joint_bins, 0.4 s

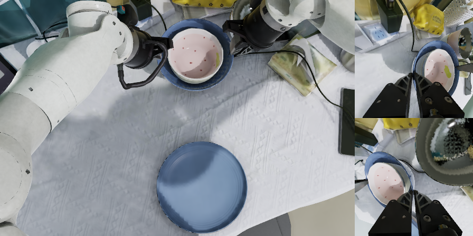R joints -24 -34 14 -79 162 51 -56, 456 -219 108, 4 42 -91, -30 -86 -41, 3. L joints -2 -81 34 -59 -149 42 11, 513 -59 103, 7 -46 -88, -32 -85 42, 4. Camera 169 25 965, 22 -9 -97, -36 -93 0

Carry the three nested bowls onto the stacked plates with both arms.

133 136 128 114 140 123 118 0 118 136 127 111 120 126 137 0
